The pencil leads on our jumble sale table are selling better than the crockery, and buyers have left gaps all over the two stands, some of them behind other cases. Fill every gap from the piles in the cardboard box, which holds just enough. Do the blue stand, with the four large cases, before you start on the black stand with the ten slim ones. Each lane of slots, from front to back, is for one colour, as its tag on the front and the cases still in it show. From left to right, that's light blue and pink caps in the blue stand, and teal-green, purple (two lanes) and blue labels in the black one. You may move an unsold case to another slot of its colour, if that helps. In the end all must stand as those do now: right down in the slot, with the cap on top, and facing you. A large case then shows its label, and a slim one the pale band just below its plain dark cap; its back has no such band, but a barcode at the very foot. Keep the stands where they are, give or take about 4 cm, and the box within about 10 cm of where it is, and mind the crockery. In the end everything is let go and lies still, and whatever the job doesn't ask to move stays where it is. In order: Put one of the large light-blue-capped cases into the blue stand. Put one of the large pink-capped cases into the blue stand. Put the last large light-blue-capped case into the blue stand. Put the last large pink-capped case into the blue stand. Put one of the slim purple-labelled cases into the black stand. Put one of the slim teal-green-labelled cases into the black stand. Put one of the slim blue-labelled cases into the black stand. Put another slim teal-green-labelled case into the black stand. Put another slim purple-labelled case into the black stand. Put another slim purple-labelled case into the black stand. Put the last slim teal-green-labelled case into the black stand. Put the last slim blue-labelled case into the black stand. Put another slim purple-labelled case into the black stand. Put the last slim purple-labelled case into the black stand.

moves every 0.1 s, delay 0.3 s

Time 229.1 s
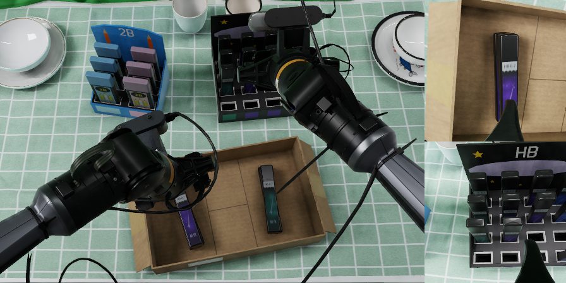C566 R526660356492576564599502510041 L490680308512597521593481531061

R521506490499498502510 L499501498
R516503493500498502500
R512500494501498502500
R509498495501498502500
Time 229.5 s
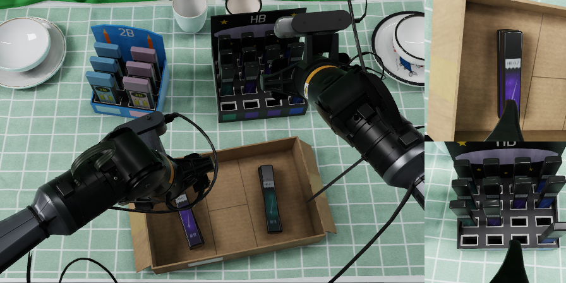C566 R534658351491578562599503512061 L489680307511597520593483533061

R507499497501498503500
R505500498502498502500
R504501499502499502500
R504501500
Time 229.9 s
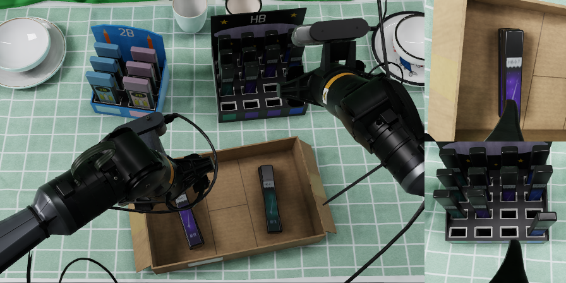C566 R539660350489578561599504513061 L489680307511597519593483533061

R503499500
R501497499
R500495499
R499494499
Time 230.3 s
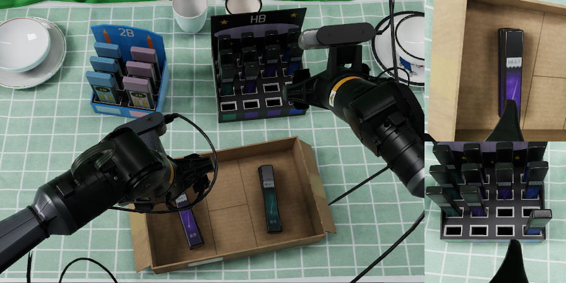C566 R541663350488578561599504513061 L489680307511597519593483533061

R499494498
R499495498
R499496499
R499498499
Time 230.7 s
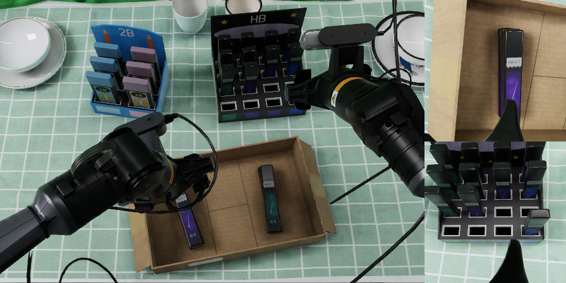C566 R541663350488578561599505513061 L489680307511597519593483533061

hold
hold
hold
hold
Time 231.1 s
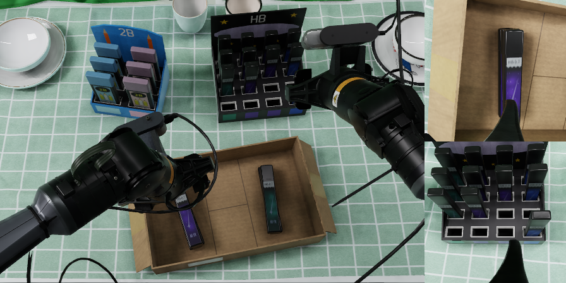C566 R541662350487577562599506514061 L489680307511597519593483533061

L501506498499501502500
L503513496497501503500
L505525491493500506480
L506535487490500509480
L506536484490500509490
L505538484491501509500
L503540484492501509500
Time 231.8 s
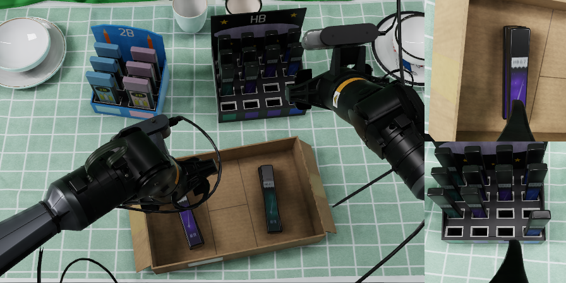C566 R541662350487577562599506514061 L490685307507599515593488534047

L502534487493501507500
L501529491496500504500
L503525496
L503521497
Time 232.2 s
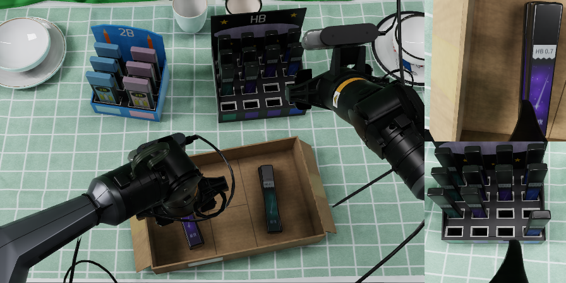C566 R541662350487577562599506514061 L491697302496600505594502534042

L503517498
L502510498
L502505498
L502502498
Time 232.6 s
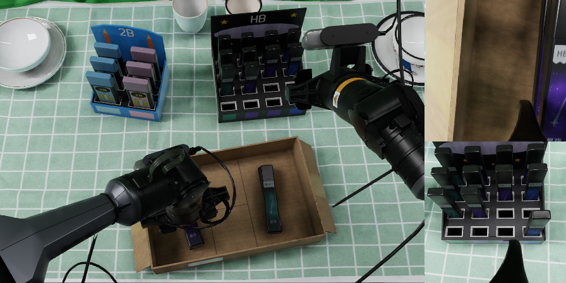C566 R541662350487577562599506514061 L491705301494600502594505535042

L501502498
L501502498
L501502498
L501501499
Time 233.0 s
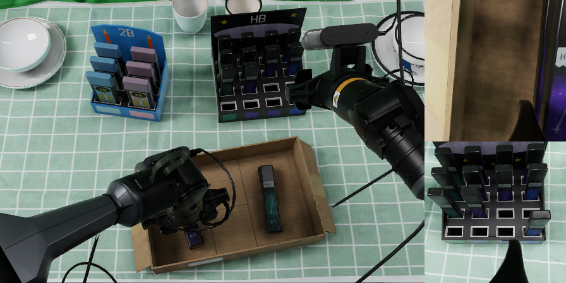C566 R541662350487577562599506514061 L491706301494600502594505535042

hold
L500500500500501500460
L500500500500500500460
L500500500500500500473
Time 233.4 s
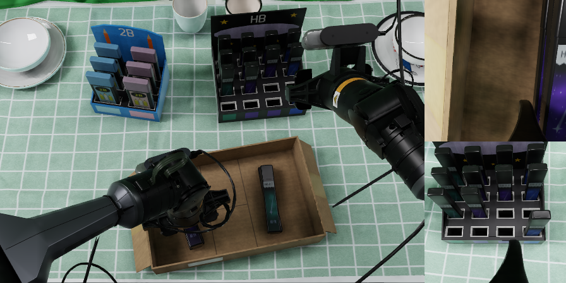C566 R541662350487577562599506514061 L491707300494600502594505535042

L500500500500500500478
L500500500500500500478
L500500500500500500478
L500493500
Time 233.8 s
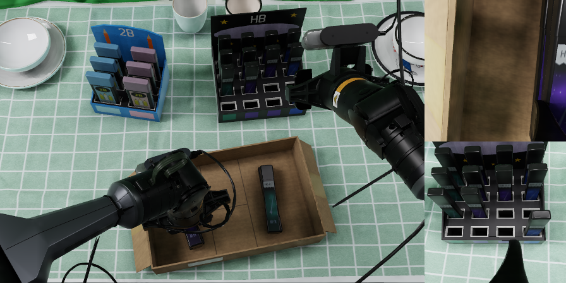C566 R541662350487577562599506514061 L491707300494600502594504534022

L500486500
L500472500502501498490
L501458501505501495490
L501455502505501494490
L499458508511505498490
L496462513516508502490
L495467518520511506490
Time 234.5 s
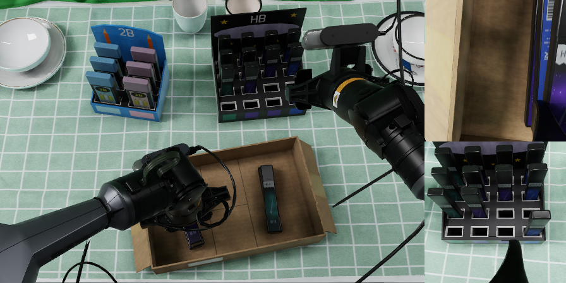C566 R541662350487577562599506514061 L492700300497600505594501534022

L495472522522511508490
L498476524522511509490
L501477525523510509490
L507475527523511508490
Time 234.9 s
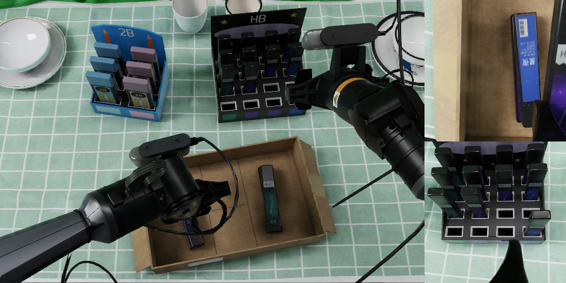C566 R541662350487577562599506514061 L491690303497598520597498525022

L512475529523511508490
R503498500499502502500 L520475531523511507490
R507496499499503503500 L526476532523511507490
R507496499499503502500 L520481524516507504490
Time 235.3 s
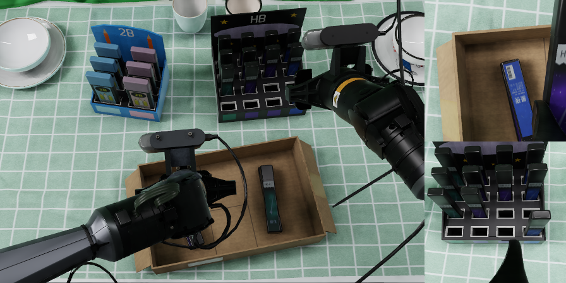C566 R541662350487577562599506514061 L492685310492590543599504511022

R514492496498506504500 L522481523515507504490
R520490493496509506500 L527480524516507504490
R521489493495510506500 L527481523515507503490
R522486491495511508500 L530481523516508503490
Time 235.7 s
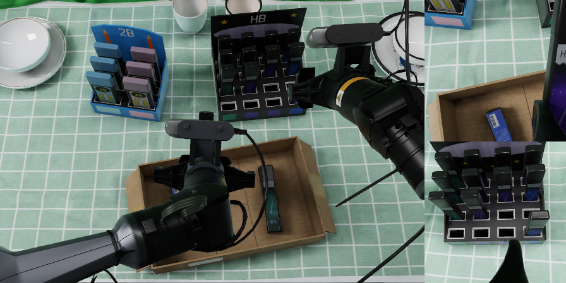C566 R542661349486577562599509512061 L498681319491578562599510501022

R524484488495512509500 L533480524517508503490
R523485487495512510500 L534481522516508502490
R522484485495512511500 L537480522516508502490
R521483483494512511500 L539480521516508502490
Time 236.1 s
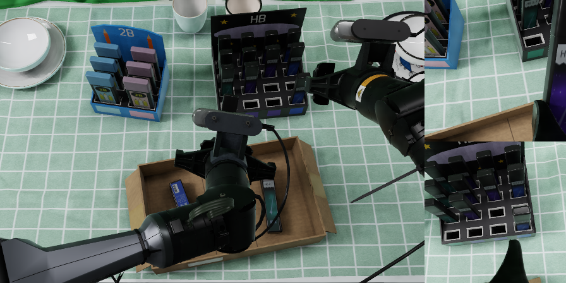C566 R548657347487578561599516501061 L506678326493568573599516494022

R519483483495511511500 L538481520516508502490
R517482482495510511500 L539482518517509503490
R515483482495509511500 L541482517517509503490
R512484483496508511500 L540483516517508502490
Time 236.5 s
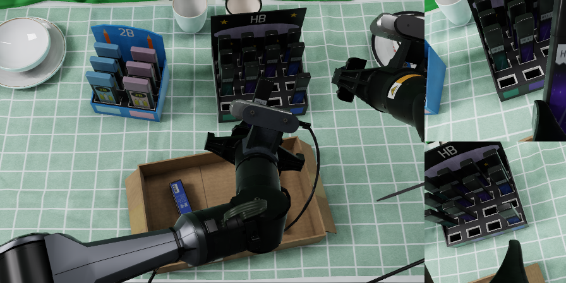C566 R555652343485580559595527487061 L518675332499555583597521488022

R508488486496506508500 L542484514517508502490
R505491489497505506500 L541484513517508502490
R504493491498503505500 L539485511516508502490
R503495494498502503500 L526486508511505501490
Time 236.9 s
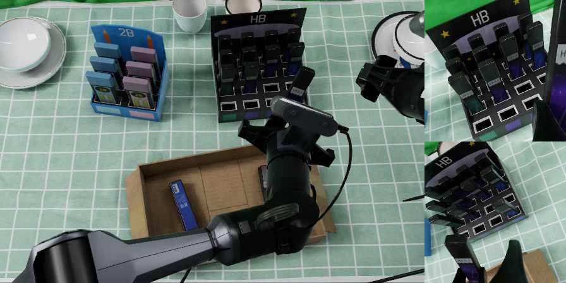C566 R560646338482580557590537476061 L531673338506541591594528481022

R502497497 L522487506510504501490
R501499498 L520488505510504501490
R502499499 L520488504510504501490
R502499499 L518489503509504501490
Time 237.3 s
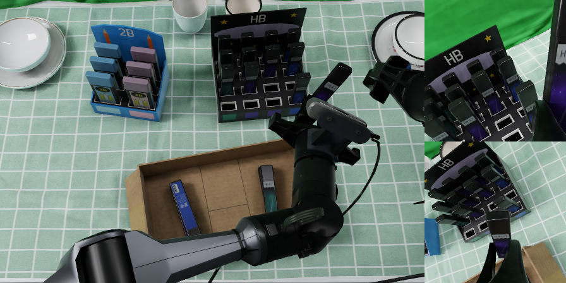C566 R561644335480580557587541472061 L542672341513529595591534477022

L515489503507503500490
L512489503507502500490
L508488503505501499490
L507489502505501500490
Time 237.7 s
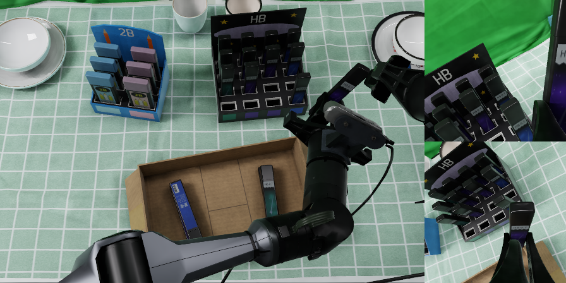C566 R561644335480580557587541472061 L547672343516522596589538476022

L507489502505501500490
L509489502506502500490
L508489501506502500490
L506489501505501499490
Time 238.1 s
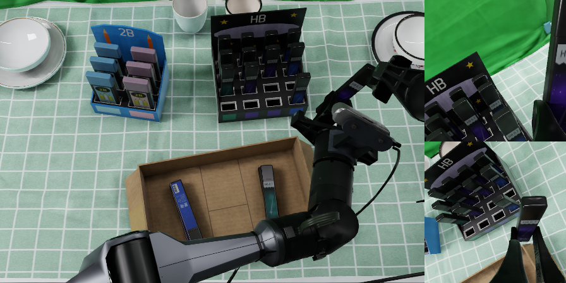C566 R562644335480580556587541472061 L550672343518519596589539476022

L503489501503500499490
L502489501502500498490
L500489501
L500490501
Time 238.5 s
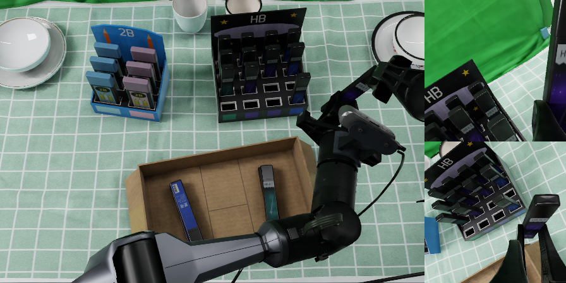C566 R562644335480580556587541472061 L552673343520516597588541475022

L500490501
L500491501
L499494501
L499496501
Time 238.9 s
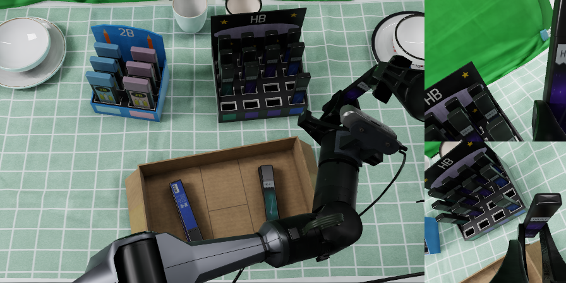C566 R562644335480580556587541472061 L553672343520516597588541475022

L499498501
L499498501
L498498501
L498498501
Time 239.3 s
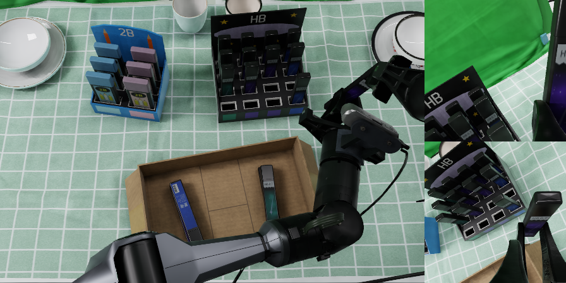C566 R562644335480580556587541472061 L553671344520515597588541476022

L499499501
L499500501
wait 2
R499503505500500500494
R499506510501500500494
R499511520501500500481
R499513528502499500483
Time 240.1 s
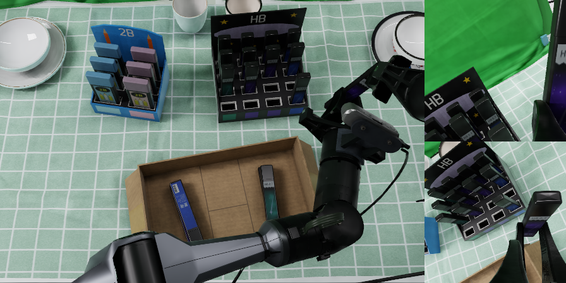C566 R562644335480580556587541472060 L553670344520515597588540476022

R499514528501499500491
R499511525
R498507517
R498505512
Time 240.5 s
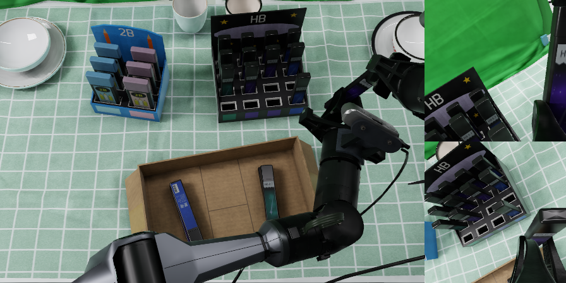C566 R561648340480581555587540472040 L553670344520515597588540476022

R498502507
R498500504
R499500502
R499501502
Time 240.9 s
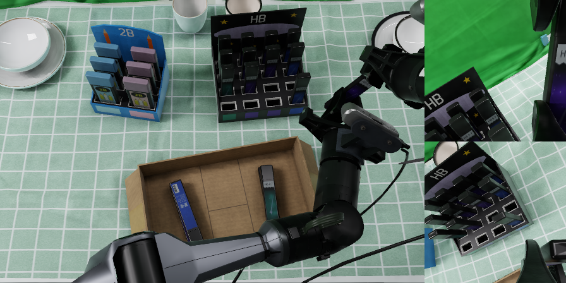C566 R561651346480581555587540472039 L553670344520515597588540476022

R498500502
R498500502
R499500501501500500461
R499501500501500500461
R499501500500500500476
R500501499500500500478
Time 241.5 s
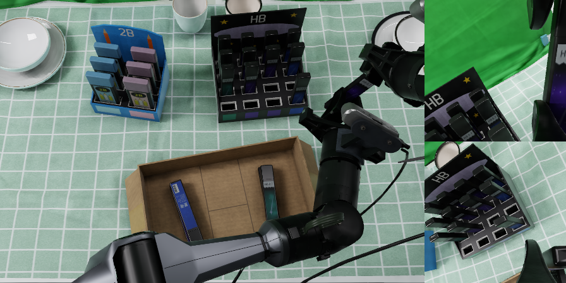C566 R561651346480580556587541472032 L553670344520515597588540476022

R500501499500500500478
R500501499500500500478
hold
hold
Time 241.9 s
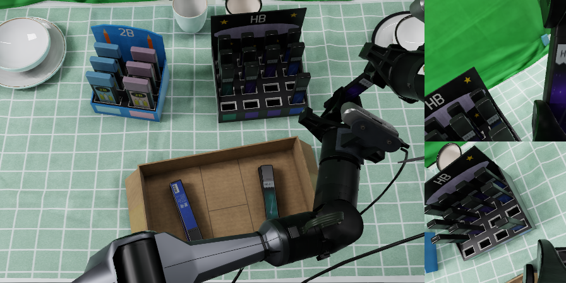C566 R561651347480580556587541473022 L553670344520515597588541476022

L500499499500500500518
L500499499500500500518
L500499499500500500514
R500497500
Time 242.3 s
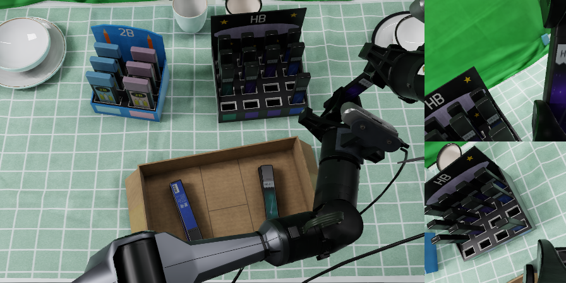C566 R561651347480580557587542472022 L553670344520515597588541476023

R500497500
R500497500
R500497500 L499499493
R500497500 L498498487
R497494503501499499490 L486499480496498499500
R494491506502497497490 L476500477492496499500
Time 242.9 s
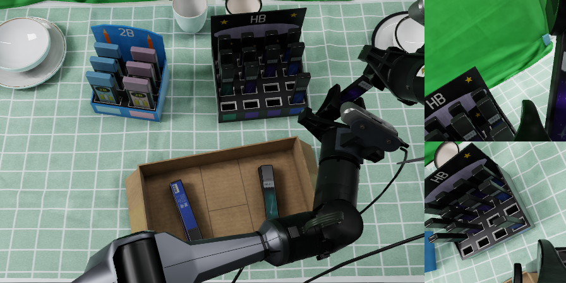C566 R561652346480580556587541472022 L553670344520514597588541476039

R488486514504494494490 L464504486487493498507
R484485520504492491490 L458508496483491497507
R486489518502493491490 L464510502485492497500
R483490520503492489490 L464513503485492498506
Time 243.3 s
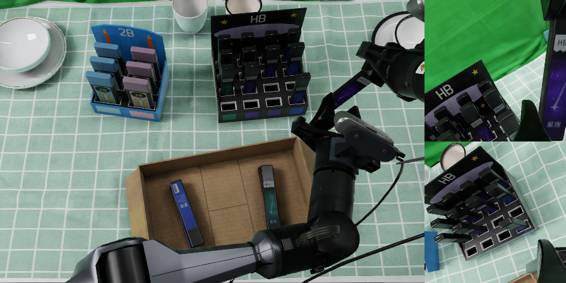C566 R559649348479579558588541475022 L548668338518518597589539476040

R479489523504492487490 L461514503484492498506
R478490523504492488490 L464514501485493498500
R474494523504492487490 L465513498484493497505
R471498524504492486490 L465514495483493497505
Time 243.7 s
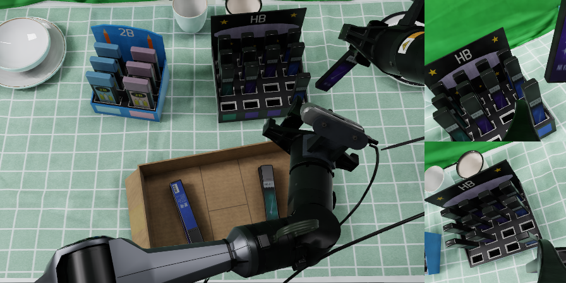C566 R553643354481577561593533486022 L537668337511532594593531479049

R472501522504493487490 L468514494484494497500
R470508521503493487490 L470514492484495496505
R469513520503493487490 L470514490484495496505
R467516520503493487490 L471514488484495496500
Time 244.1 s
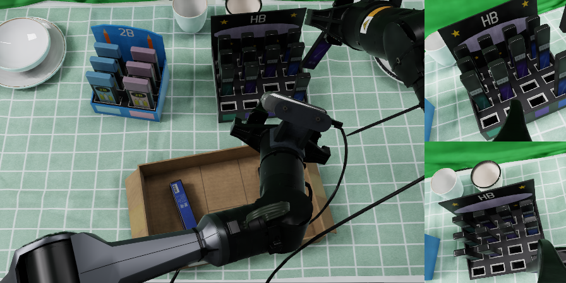C566 R543639361485575564598520499022 L525669336504547588596524483055

R474527517502495490490 L470514485483495494505
R481536514501497493490 L469514482482495493505
R488535511501498496490 L474513484484496494500
R493540509500500497490 L476513481484496493500
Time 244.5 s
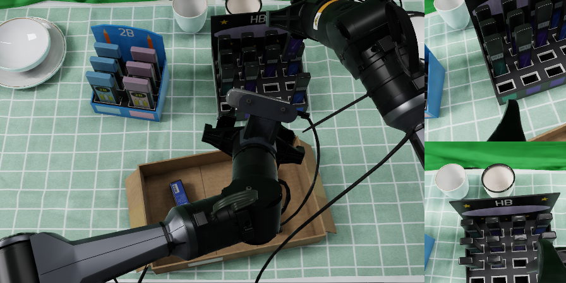C566 R532643366489575565599506509022 L515671332500560580598517487060

R496543507 L476513477484496492500
R497538506499501499490 L480512479486497493500
R498537505 L482511477485497491500
R499535504 L483510477485497491500
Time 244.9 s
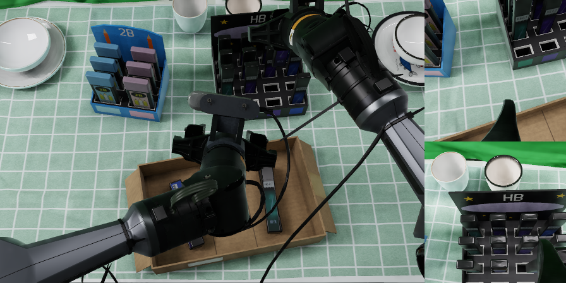C566 R529654369492575566599501511022 L505672326500573569599508492064

R499532503 L484510477486497491500
R499526503 L488509479488498492500
R499519502 L492508482490498493500
R499514502 L495507485492499494500
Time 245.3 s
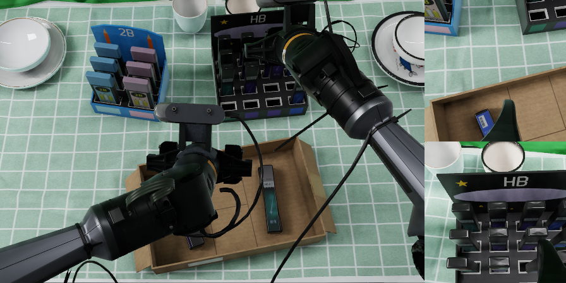C566 R528664369492576565599501510022 L498673318503582557600498497064

R499512502 L497506489493499494500
R499512502 L498506491494500495500
R499511501 L499505493495500496500
R500510501 L499505492496500496500
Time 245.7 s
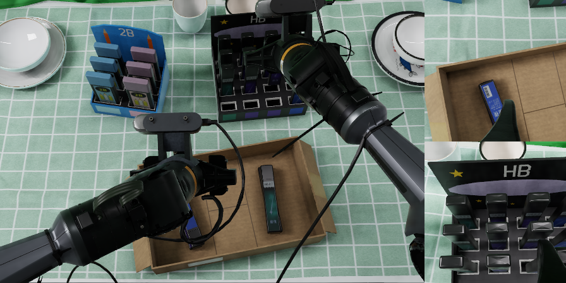C566 R528669369493575565599501510022 L494674312507587548600491501064

R500508501 L499505492496500496500
R500507501 L499505492496499496500
R500507502 L501504495497500497500
R500507502 L502504498498500498500
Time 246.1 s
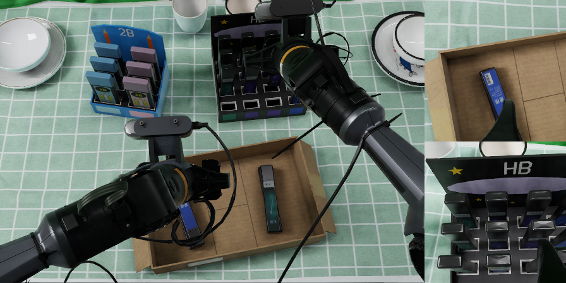C566 R528670369492575565599501510022 L492674309510589544599488503064

R500506501 L503504500
R500504501 L503504500
L503504500
L503504500
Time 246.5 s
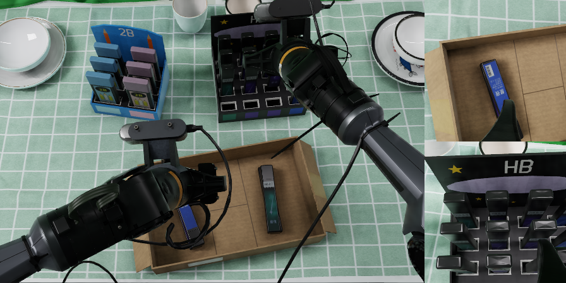C566 R528671370493575565599501510022 L492674308511590542599486504064

L503504500
L502504500
L501503500
L500502500
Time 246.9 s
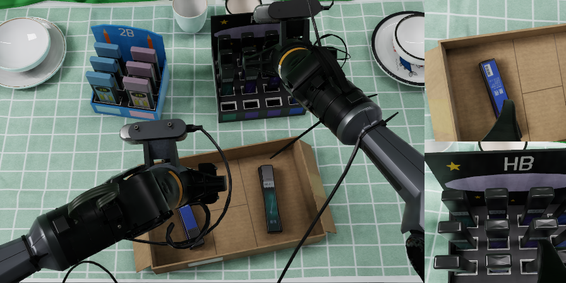C566 R528672370493576565599501510022 L492674308512590542599485504064

hold
hold
R500501500
R499502501
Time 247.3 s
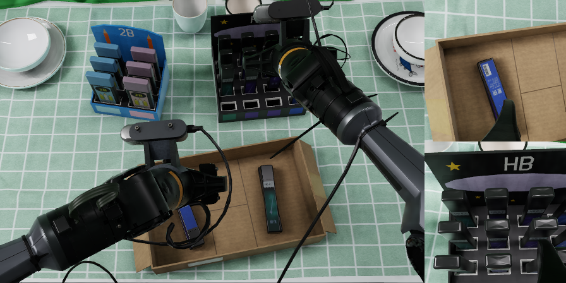C566 R528672370493576565599501510022 L492674307512590542599485504064

R499505501
R499508501
R499507500
R500508500
R500509499
R500509499
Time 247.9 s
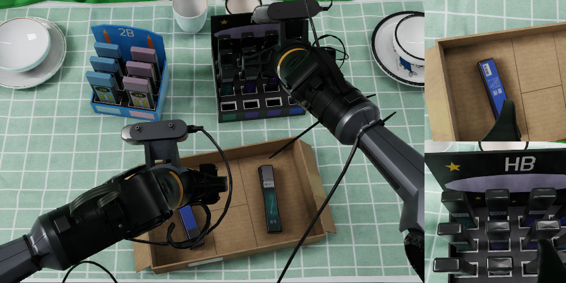C566 R528673370493575565599501510022 L492674307512590542599485504064

R500509499
R500510499
R500509499
R500509499
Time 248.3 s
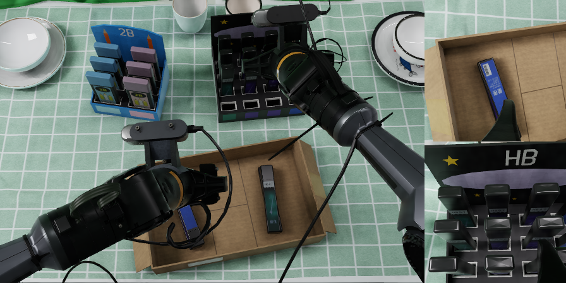C566 R528676370493575565599501510022 L492674307512590542599485504064

R500509499
R500508500
R500509499
R500510499
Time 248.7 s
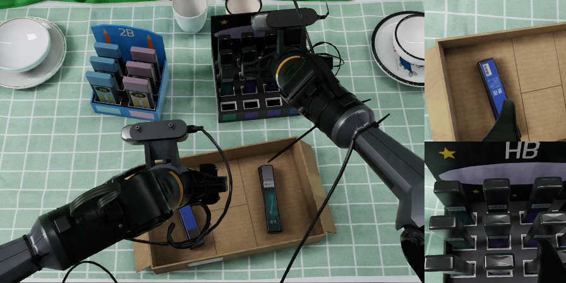C566 R528678370493575565599501510022 L492674307512590542599485504064

R500509499
R500509499
R500509499
R500509499
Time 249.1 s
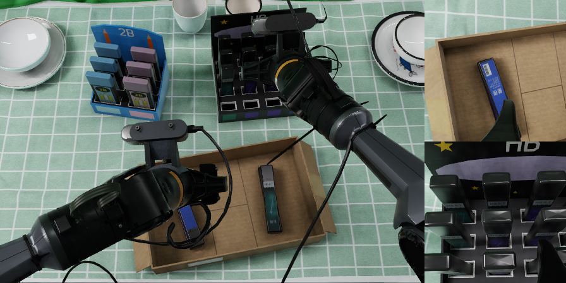C566 R528681370493575565599501510022 L492674307512590542599485504064

R500507499
R500504499
R500502499
R500501499
